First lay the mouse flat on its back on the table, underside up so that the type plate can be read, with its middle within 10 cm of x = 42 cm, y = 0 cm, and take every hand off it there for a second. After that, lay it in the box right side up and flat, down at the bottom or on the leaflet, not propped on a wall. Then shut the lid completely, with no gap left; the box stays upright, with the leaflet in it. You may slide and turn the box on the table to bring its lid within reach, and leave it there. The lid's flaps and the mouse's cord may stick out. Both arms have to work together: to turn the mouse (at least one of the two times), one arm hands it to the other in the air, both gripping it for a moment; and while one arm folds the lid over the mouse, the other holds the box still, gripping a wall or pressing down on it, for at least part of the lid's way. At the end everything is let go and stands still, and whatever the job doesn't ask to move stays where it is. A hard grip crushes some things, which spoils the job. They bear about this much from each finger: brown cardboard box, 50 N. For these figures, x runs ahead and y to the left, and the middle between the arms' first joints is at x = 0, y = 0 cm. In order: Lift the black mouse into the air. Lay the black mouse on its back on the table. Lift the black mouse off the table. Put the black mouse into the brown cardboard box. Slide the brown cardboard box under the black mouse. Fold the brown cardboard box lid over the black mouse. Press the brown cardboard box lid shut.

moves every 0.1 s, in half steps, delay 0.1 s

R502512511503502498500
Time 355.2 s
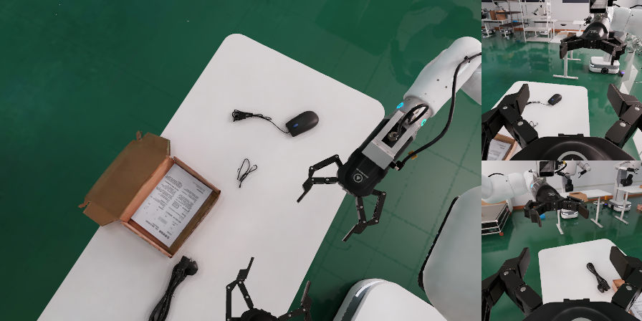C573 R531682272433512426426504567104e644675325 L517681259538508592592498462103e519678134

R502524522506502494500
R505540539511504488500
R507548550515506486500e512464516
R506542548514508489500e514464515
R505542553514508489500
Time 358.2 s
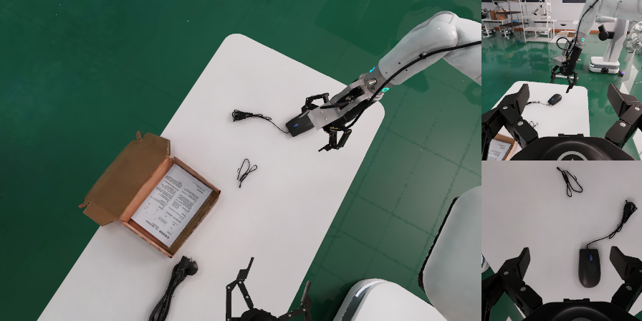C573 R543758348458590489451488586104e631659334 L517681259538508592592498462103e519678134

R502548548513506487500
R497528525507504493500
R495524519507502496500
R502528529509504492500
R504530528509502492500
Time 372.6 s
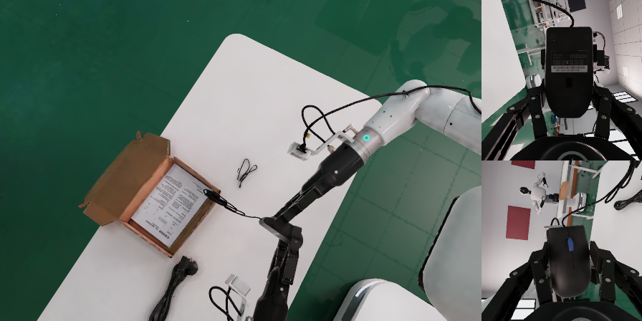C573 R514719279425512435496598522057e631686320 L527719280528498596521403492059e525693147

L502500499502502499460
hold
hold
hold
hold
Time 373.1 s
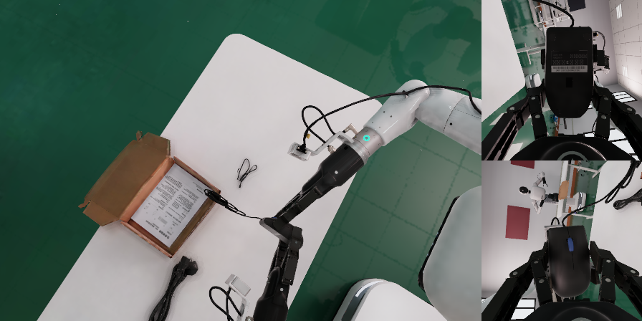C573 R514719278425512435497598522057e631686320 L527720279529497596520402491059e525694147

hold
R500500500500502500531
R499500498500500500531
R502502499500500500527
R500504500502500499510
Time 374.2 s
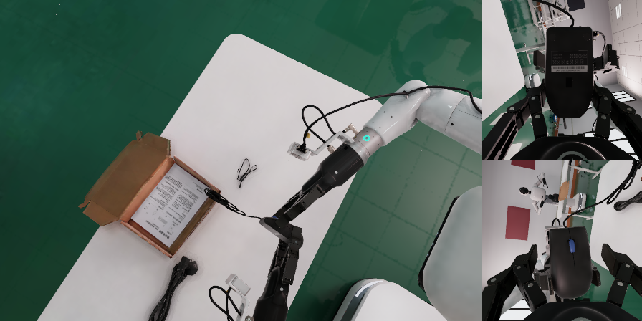C573 R514719278425512435496597522087e632685320 L528719279529497596520402491059e525693147

R530496526 L495506484497500502490
R537490533 L492508479
R534490536 L489518474491504508490
R527490533 L487528475487506513490
R514492519 L482534478481508519490
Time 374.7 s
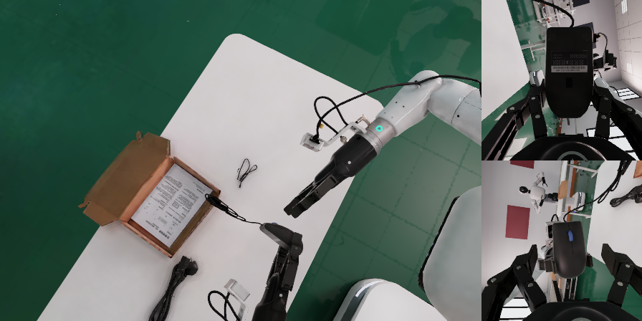C573 R523718285425512435497598522087e633683321 L527723275532504595524403495059e522690146

R505494508498502501500 L482542483477512524490
R501502502493504500500 L480544487476514526490
R501512497486506497500 L477542489476512526490
R500520493478510495500 L479540489477512528490
R501524490472512494500 L481542488476512529490
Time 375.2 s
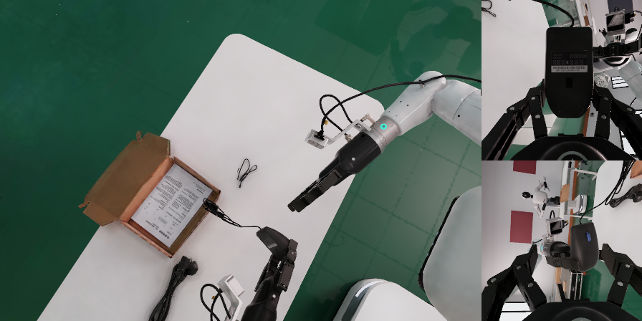C573 R523720286422508438500599514087e634685320 L525736271540531586544411512059e513680146

R504528488474512493500e508526479 L479542489476512526490
R503524489477510493500e509522480 L478540490477514528490
R503520493482508494500 L478540490477514528490
R501512494488506496500 L482536494479514527490
R500502496494502499500 L483536496479514527490
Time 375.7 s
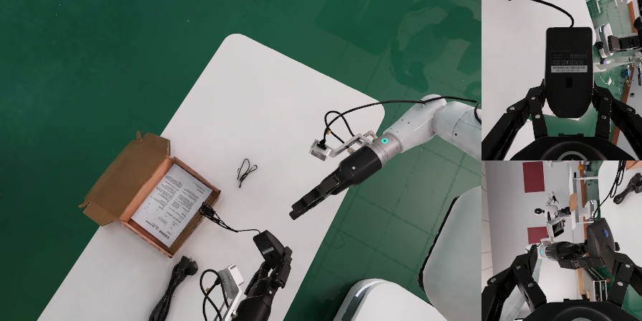C573 R524726285417503444506600496087e635690315 L522749267539558571564427524059e506670151

L485538498478516525490
R498496501 L485536498478516525490
R497496499 L487536498479516527490
L488536500479516527490
L488538500479516527490
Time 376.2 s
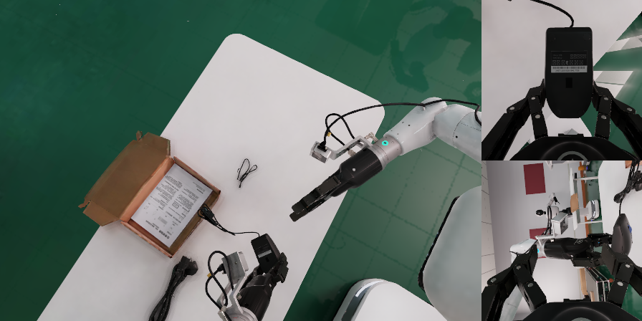C573 R524726285417503444506600495087e636691315 L519762263532580550581449530059e500662163

L488538500479518527490
L493538500478518525490
L493538500477518524490
L496540500478518525490
L496544500479516523490
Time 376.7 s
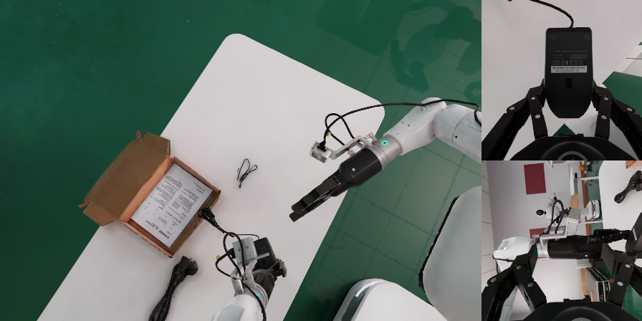C573 R524725285417502444506600495087e636691315 L515773260517595528593475527059e498657181

L500544500481516519490
L502530503489510512490
L505524504494506509490
L501526502494504506490
L504528500495504503490e513526518
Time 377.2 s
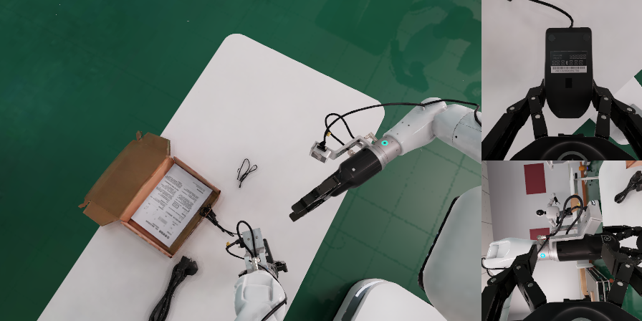C573 R524725285417502444506600495087e636691315 L514781259508598516597489521059e501657194

L504522500497502502490e512526511
L508518497
L504516500498502501490
L504516502
L504518502
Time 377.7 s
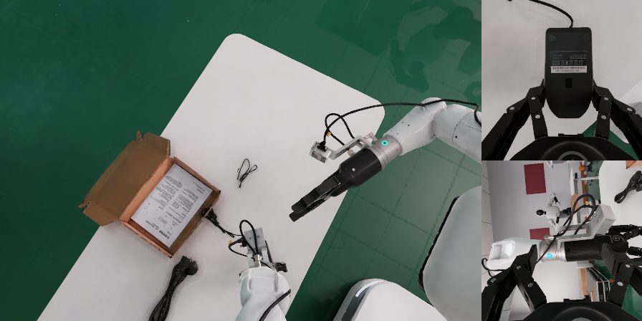C573 R524725285417502444506600495087e636691315 L514786259506599514598491520059e503661197

Re495492508 L504516500
Re495492508 L502510499
R500502504 L503504501
L503502501
L504502502
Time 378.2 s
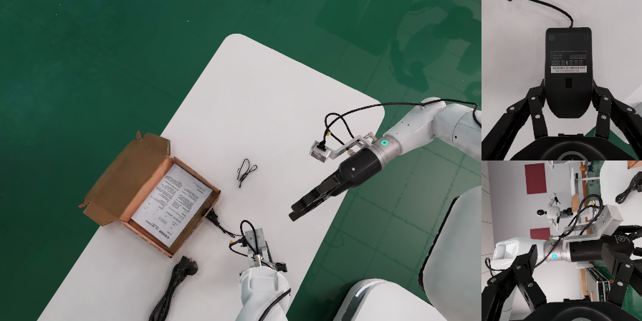C573 R524725285417502444505600495087e636690316 L514787259506599514598491520059e504662198

L503502501
hold
hold
L500508500
L500512500
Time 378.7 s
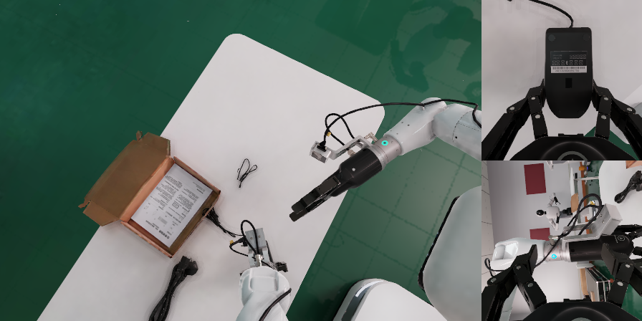C573 R524725285417502444506600495087e636690316 L514788259506599514598491520059e504663198

L500510500
L501510502
L501512502
L502514499
L502516499
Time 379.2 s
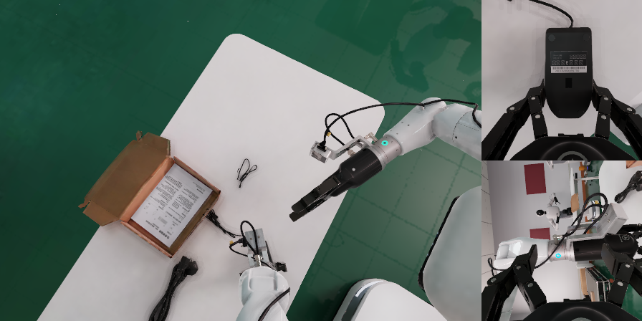C573 R524725285417502444506600495087e636690316 L514791259506599514598491520059e505665198

L500516500
L502516499
L503516501
L503516501e509522499
L500500500
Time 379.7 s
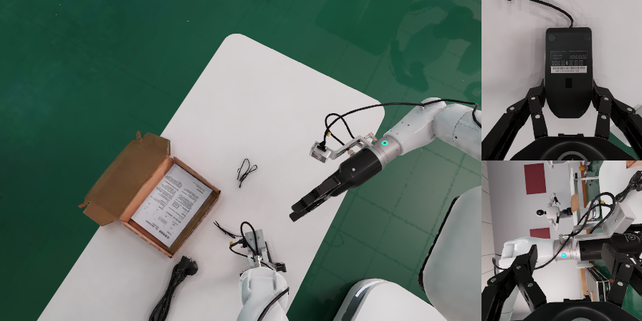C573 R524725285417502444506600495087e636690316 L514794260506599515598491520059e506667198

L500500500
hold
hold
L500502500501500502530
L499502498501500502530
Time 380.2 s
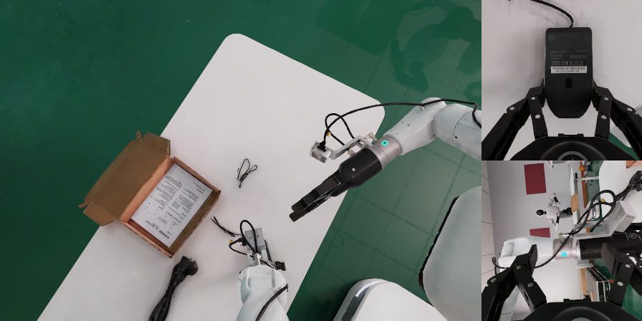C573 R524725285417502444506600495087e636690316 L514794261506599515598491520061e506668199

L501500497500500500526
L498500497500500500509
hold
hold
hold
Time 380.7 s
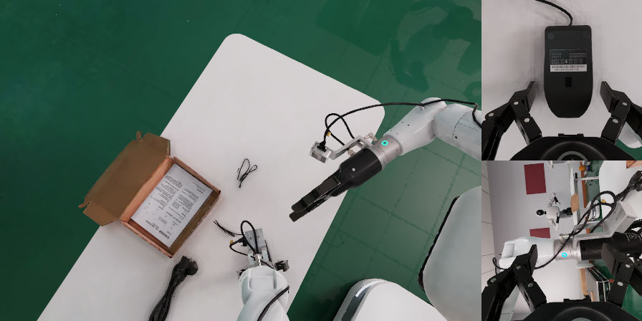C573 R524725285417502444506600495087e636690316 L514794260506599515598491520088e506667198

hold
L498464501
L498430501
L492406505
L490398504
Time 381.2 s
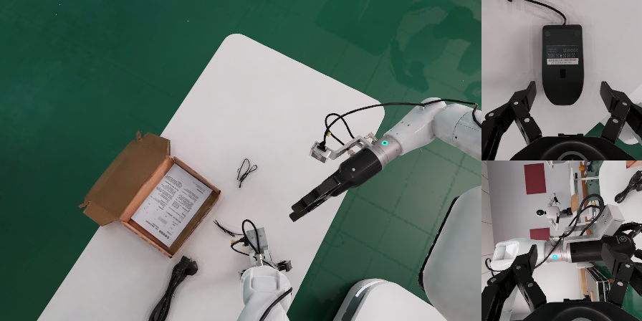C573 R524725285417502444506600495087e636690316 L515783260507599514598491520088e504663197

L490436504
L490476504
L496498498
hold
hold
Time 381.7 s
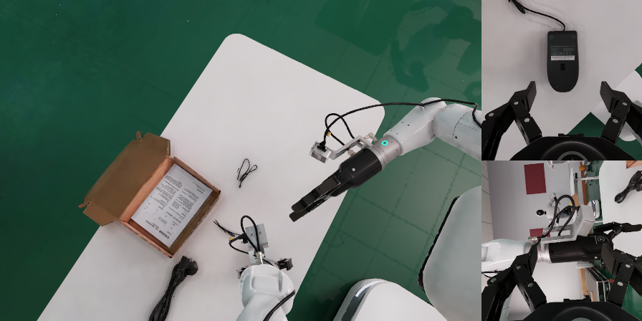C573 R524725285417502444506600495087e636690316 L514775260506599515598491520088e502656196

hold
hold
hold
hold
hold
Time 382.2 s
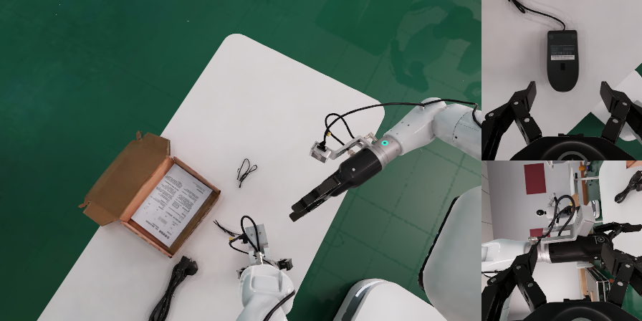C573 R524725285417502444506600495087e636690316 L514775260506599515598491519088e502656196

hold
hold
hold
hold
L500524500
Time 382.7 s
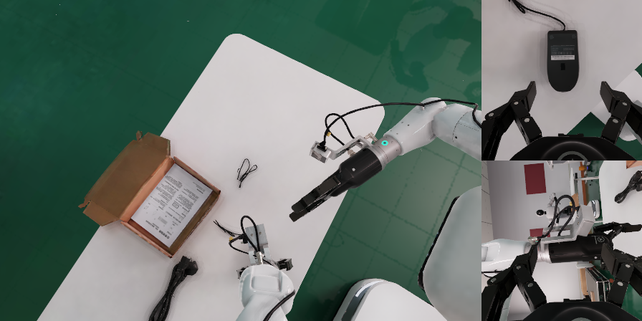C573 R524725285417502444506600495087e636690316 L514775260506599515598491519088e502658196

L497546499500498500500
L502558496
L509552499
L510542501
L510532501
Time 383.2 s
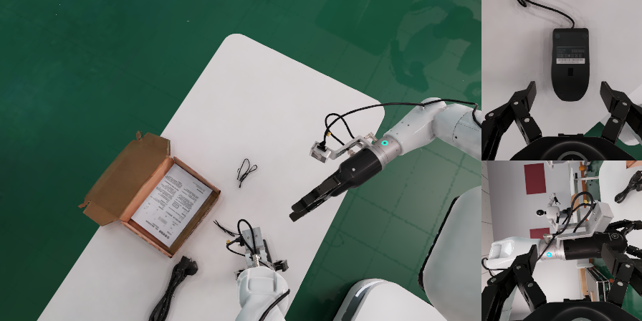C573 R524725285417502444506600495087e636690316 L512786260505599515597492521088e503663196

L508526502
L507520503
L507516503
L507516503
L507516503
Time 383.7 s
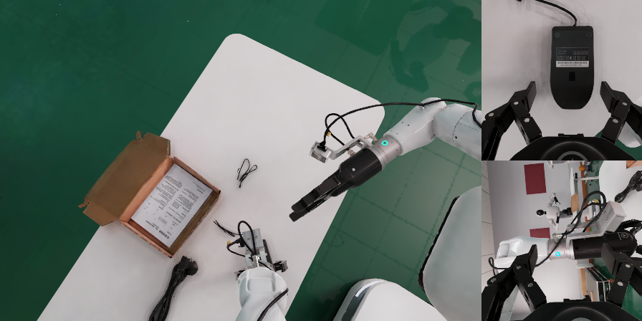C573 R524725285417502444506600495087e636690316 L512791260505599515597492521088e505666197

L507518503
L507516503e510522501
L508510502500498500460e509518499
L510506501499498498460
L508504502501502497460
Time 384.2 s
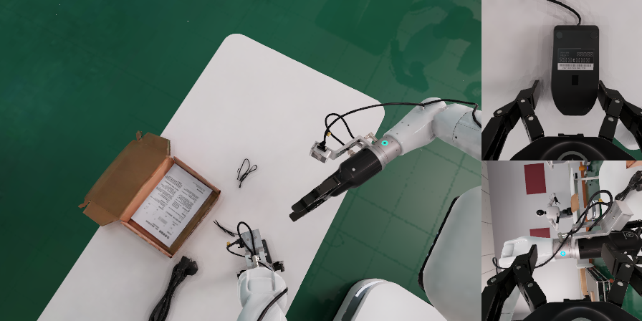C573 R524725285417502444506600495087e636690316 L512794259505599514597492522059e506669197

L508500505502500499460
L508500505500500500460
L504502502500502500460
hold
L504500502
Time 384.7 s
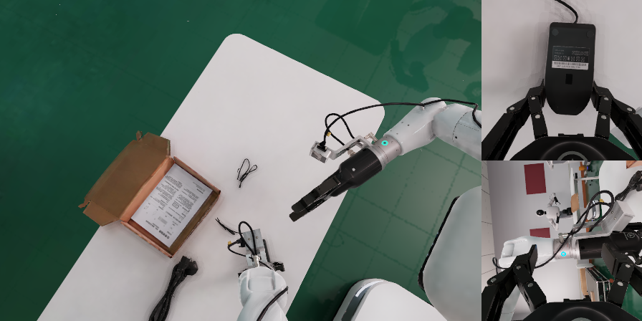C573 R524725285417502444506600495087e636690316 L513794260505599515597492521059e506669197

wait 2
L503488501
L503476501
L498458504504496495490
L492444505509492492490
L490438506512488485490
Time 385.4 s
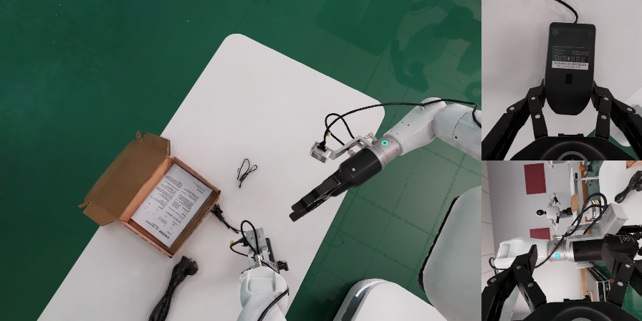C573 R524725285417502444506600495087e636690316 L516787261510598518597487522059e504667193

L492438505514484482490
L490444506517480478490
L492450505519480474490
L493454507519478474490
L495456503519478474490
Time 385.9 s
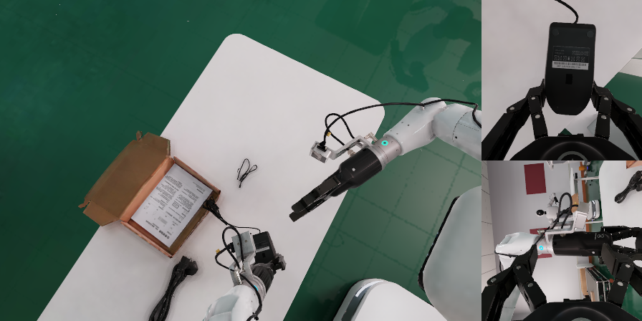C573 R524725285417502444506600495087e636690316 L517772264526590535587462531059e501665179

L499456506518478472490
L498458504518478472490
L500458504518478472490
L501458502518478472490
L502458503518480472490
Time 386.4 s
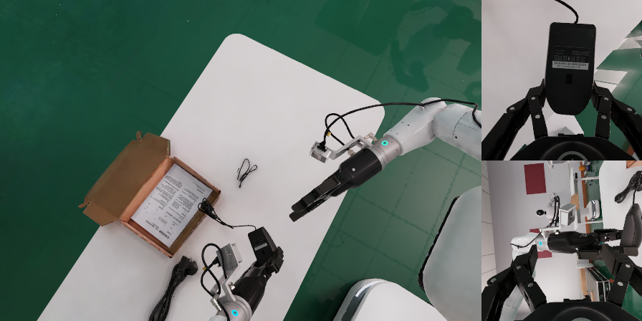C573 R524725285417502444506600495087e636690316 L518760268539573556569437535059e502669166

L502458503518480472490
L503456505520480471490
L505458504519480470490
L505460504517480471490
L509458506518482472490
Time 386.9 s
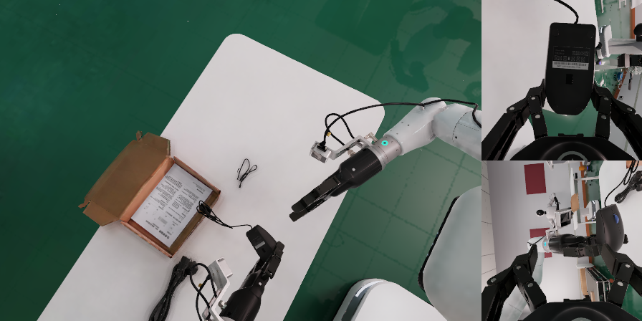C573 R524725285417502444506600495087e636690316 L519748271543551574545416531059e507676158

L507456507520482471490
L506458506520482471490
L509456506518482472490
L512454509519482470490
L509456506520482471490
